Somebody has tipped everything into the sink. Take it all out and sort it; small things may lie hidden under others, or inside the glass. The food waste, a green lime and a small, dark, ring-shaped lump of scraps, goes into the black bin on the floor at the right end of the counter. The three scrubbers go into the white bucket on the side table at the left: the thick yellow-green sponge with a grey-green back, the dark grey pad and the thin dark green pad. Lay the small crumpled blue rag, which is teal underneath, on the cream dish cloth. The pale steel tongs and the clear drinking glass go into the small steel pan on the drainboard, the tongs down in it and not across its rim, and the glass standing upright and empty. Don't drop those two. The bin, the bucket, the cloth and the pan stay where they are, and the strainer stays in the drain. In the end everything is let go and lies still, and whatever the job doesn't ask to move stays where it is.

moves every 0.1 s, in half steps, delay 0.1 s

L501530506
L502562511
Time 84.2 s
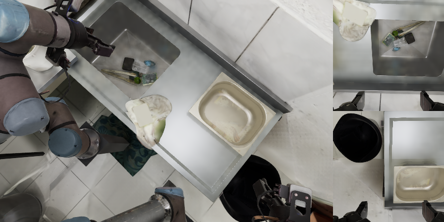C580 R582652225528589536423499564088 L449649339531587538422500563088

L503610528
L505648544498502501500
L508680558494502501500
L509700567489504502500
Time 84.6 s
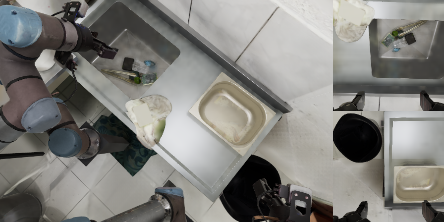C580 R582652225528589536423499564088 L450666344531588537422500563088

L509710571485506502500
L509716574480508502500
L510718576477510504500
L511720577474510504500
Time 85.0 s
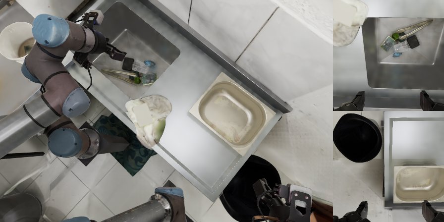C580 R582652225528589536423499564088 L452688352531590531424504565088

L511720577473510505500
L512720579470512504500
L512720579468512505500
L513722581468512505500
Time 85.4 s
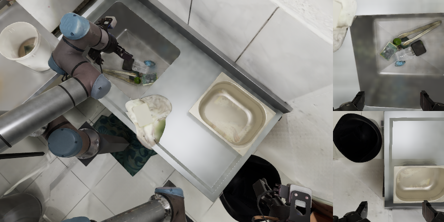C580 R582652225528589536423499564088 L453714362530594518427510567088

L516718583468512505500
L517718585468512505500
L520718586470512504500
L521718587472512503500
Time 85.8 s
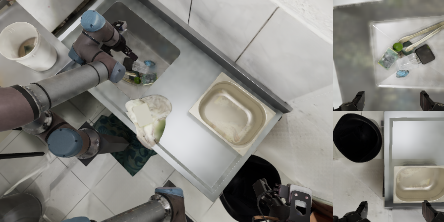C580 R582652225528589536423499564088 L456740372528596504430518569088

L522716589474510504500
L525716590478510502500
L529714592482508501500
L531712593485506502500
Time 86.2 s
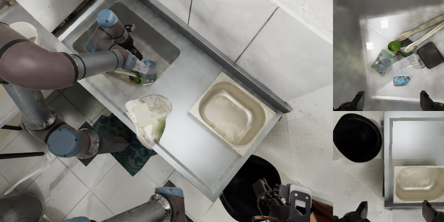C580 R582652225528589536423499564088 L459766383527596493433524570088

L533694580491504501500
L533678569494502501500
L531648545
L528622523
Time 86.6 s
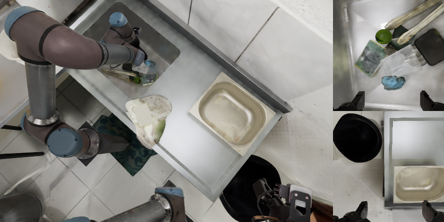C580 R582652225528589536423499564088 L463789392526596489434527570088

L519584509
L515554503
L507530500
L504516500
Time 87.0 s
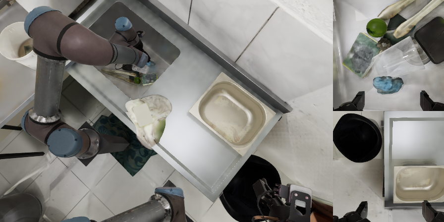C580 R582652225528589536423499564088 L465798394526596488434527570088

L503508501
L503504501
hold
hold
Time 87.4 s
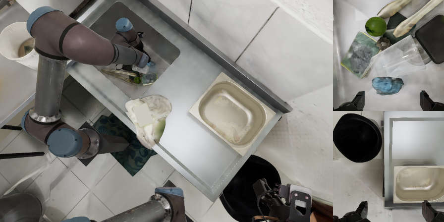C580 R582652225528589536423499564088 L465799394526596488434527570088

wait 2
L508522493
L515546486498498501500
L520566483
L525580483496498500500
L521576485
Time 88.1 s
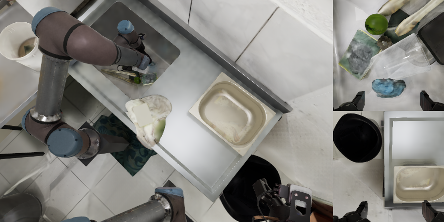C580 R582652225528589536423499564088 L468806392526596488433527569088

L521570488
L516556491
L512544493
L507530496
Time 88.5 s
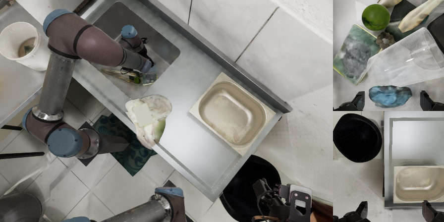C580 R582652225528589536423499564088 L470813391526596487433528569088

L505518497
L502510499
L502504499
L499502498
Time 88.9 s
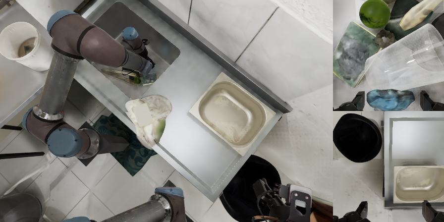C580 R582652225528589536423499564088 L470815391526596487433528569088

hold
hold
L499500498500500500460
L499502498500500500460
L500502500500500500460
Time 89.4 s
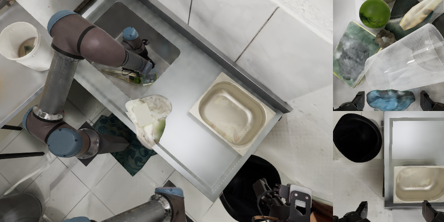C580 R582652225528589536423499564088 L470815390526596487433528569088

hold
L500500500500500500460
L500500500500500500460
L500500500500500500460
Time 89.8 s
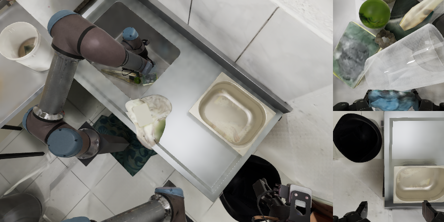C580 R582652225528589536423499564088 L470815390526596487433528569063

L498474501500500500460
L495448503
L491412501
L490380499501498502490
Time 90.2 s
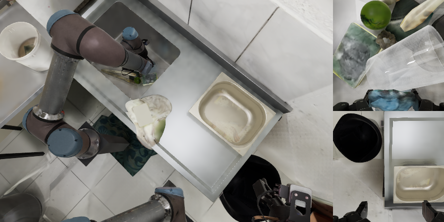C580 R582652225528589536423499564088 L470812390526596486433528569063

L488356472500490504490
L491338445501482509490
L494326411502464515490
L496322386502452520490
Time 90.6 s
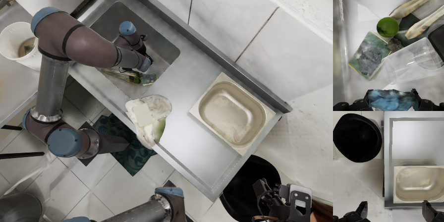C580 R582652225528589536423499564088 L469795386524596488429526565063

L498322367506434526490
L500324354508420530490
L502330346514408531490
L503336338518398534490
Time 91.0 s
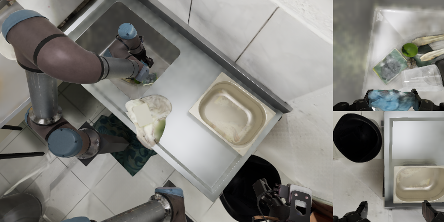C580 R582652225528589536423499564088 L469773370515599495411516543063

L504344333524390532490
L505350330527386530490
L506360325533386529490
L508364317537384527490
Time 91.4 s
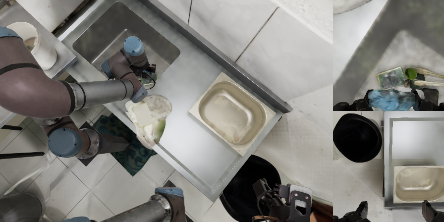C580 R582652225528589536423499564088 L470755350500600508400500500063

L511374306542388524490
L516382294546390524490
L521402279547398521490
L525418265550404517490
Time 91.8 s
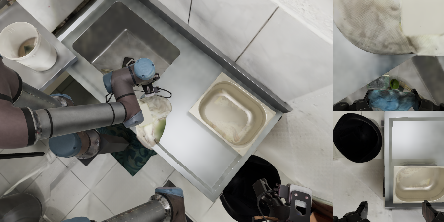C580 R582652225528589536423499564088 L472742330485597518409493460063

L527458266546418515490
L532492270541432511490
L529530309533450509490
L523560354524466505490
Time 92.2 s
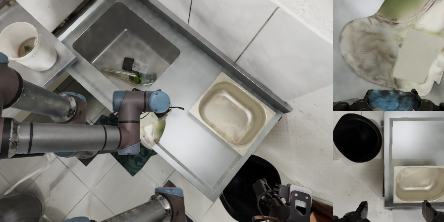C580 R582652225528589536423499564088 L476738304472592527426497433063

L514572409514480504490
L505576449508490502490
L503566473504496500490
L500554488
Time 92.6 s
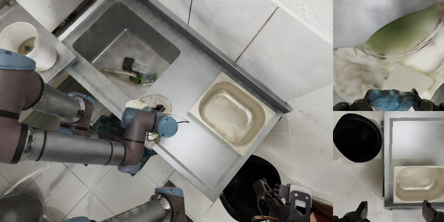C580 R582652225528589536423499564088 L478747293468590530431500427063

L500538496
L499524498
L500512500
L500506500
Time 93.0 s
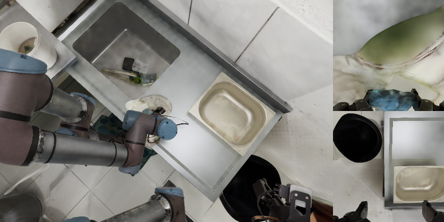C580 R582652225528589536423499564088 L478751293468590530431500427063

hold
hold
hold
L500498500500500500518
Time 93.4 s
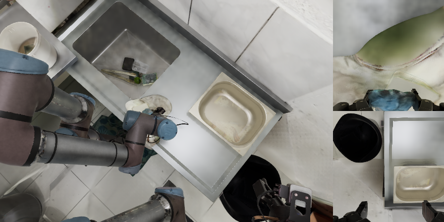C580 R582652225528589536423499564088 L478752293468590530431500427063

L500498500500500500518
L500498500500500500518
L500498500500500500518
L500498500500500500518
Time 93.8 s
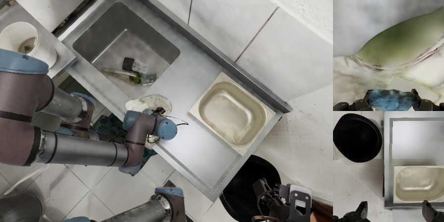C580 R582652225528589536423499564088 L478752293468590530431500427078

hold
hold
hold
L502468499500500500507
L502436499500500500507
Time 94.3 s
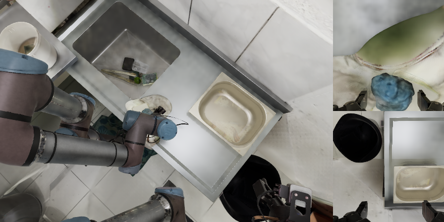C580 R582652225528589536423499564088 L478751293468590530431500427081

L496410509500498500507
L489392520499498498507
L472390556495498496500
L458392590493496492500
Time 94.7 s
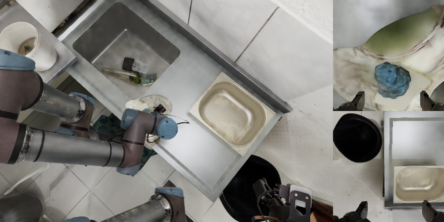C580 R582652225528589536423499564088 L477740294469590530432500427088

L442422631488494484500
L429452664487490478500
L424496683482486469500
L419532694479482464500
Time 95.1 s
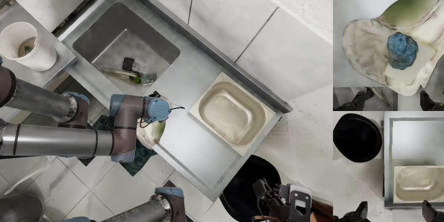C580 R582652225528589536423499564088 L471732310474594524434501425088

L422564694474480460500
L422588692472478456500
L425608688470476453500
L427620684469474451500
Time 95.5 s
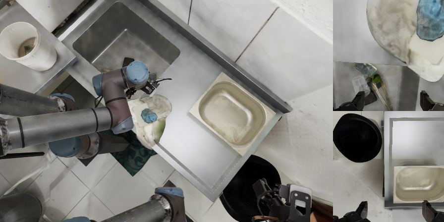C580 R582652225528589536423499564088 L461741336491599509443503418088

L431632679467472452500
L434638676468472454500
L436648672467474456500
L439654668468474458500
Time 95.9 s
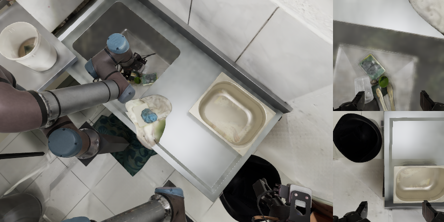C580 R582652225528589536423499564088 L454755355508600497452501412088

L440662663472476463500
L442666657474478467500
L446670650478482474500
L449672642482486478500
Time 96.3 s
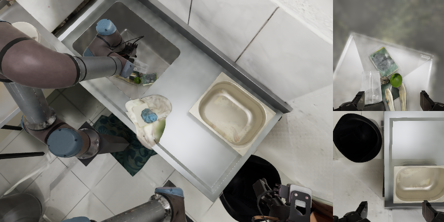C580 R582652225528589536423499564088 L448774375523596487461497408088

L459656617486490485500
L468642595491492489500
L484620560494496494500
L498604532
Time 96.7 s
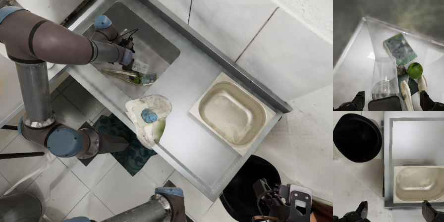C580 R582652225528589536423499564088 L443792388530594483464494407088

L504574514
L505548504
L503528501
L502516499
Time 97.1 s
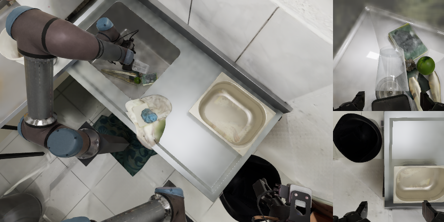C580 R582652225528589536423499564088 L444800390530594482465494407088

L501510497
L501506497
hold
hold
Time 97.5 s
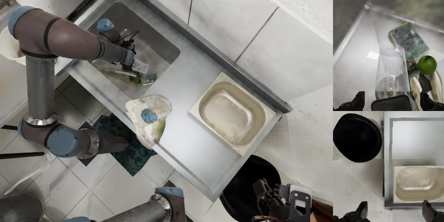C580 R582652225528589536423499564088 L444801390531594482465494407088

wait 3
L508520493
L518544487
L525566483500502500500
L530580480
L527576482
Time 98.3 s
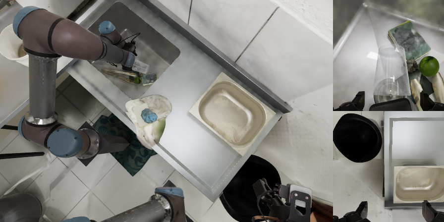C580 R582652225528589536423499564088 L446807388530594482464494407088

L524568486
L520556491
L517544493
L511530496
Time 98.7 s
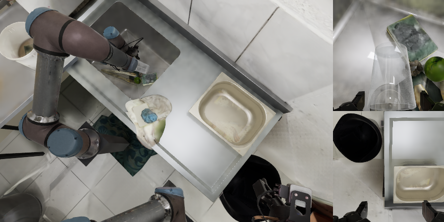C580 R582652225528589536423499564088 L449814387530594482464494407088

L508520498
L504512500
L503506501
hold
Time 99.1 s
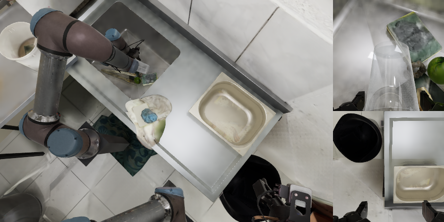C580 R582652225528589536423499564088 L450817386530594482464494407088

hold
hold
hold
L500500500502500499460
L500500500502500499460
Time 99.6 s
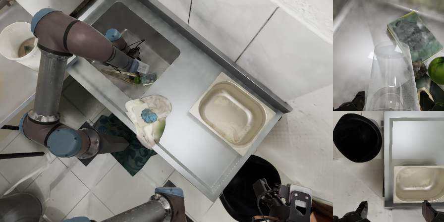C580 R582652225528589536423499564088 L450817386530594482464494407088

L500500500500500500460
hold
L499500498500500500460
L499500498500500500460
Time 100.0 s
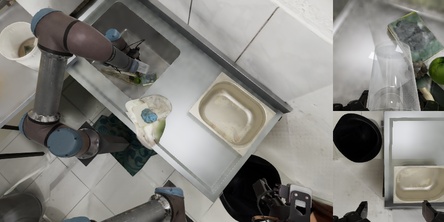C580 R582652225528589536423499564088 L450817387531594482464494407074

L499500498500500500460
L496474500500500500460
L492446502
L495400503
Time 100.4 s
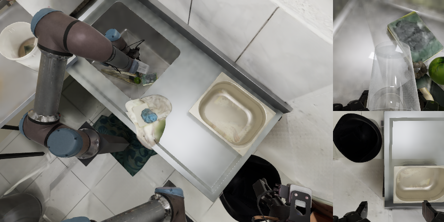C580 R582652225528589536423499564088 L450816386530593482464494407074

L499362510
L515326503507504500490
L531300498513506502490
R500478500 L554286485521512504490
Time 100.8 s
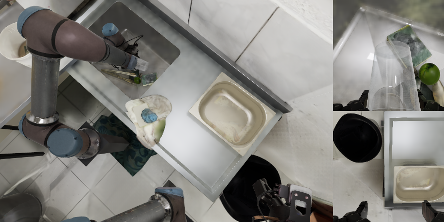C580 R582652225528589536423499564088 L450799386530594483463495407074

R500456500 L570280477529514506490
R500430500 L588284464538518510490
R500412500 L600288457547522512490
R500402500 L613296448554526517490
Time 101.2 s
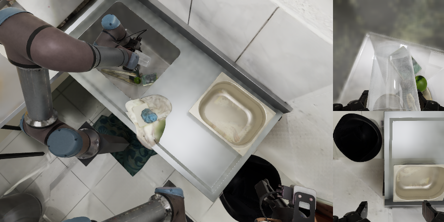C580 R582647225528589536423499564088 L459773383526596493457505410074

R500396500 L623302441559528521490
R500396500 L634310435564530525490
R500398500 L640316430567532528490
R500412500 L647326423570534533490
